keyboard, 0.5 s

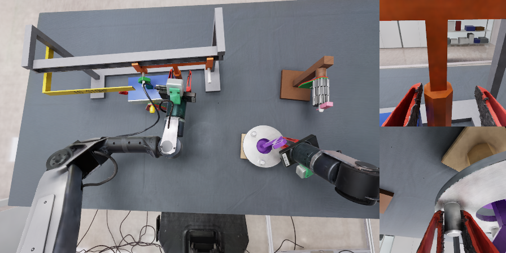R 254 582 39, -22 89 40, -88 0 -47, 14. L -64 522 244, 11 6 99, 99 3 -12, 50. Camera 717, -7 99 15, 100 7 0

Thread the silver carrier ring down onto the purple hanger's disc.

R> d1 f5 x14
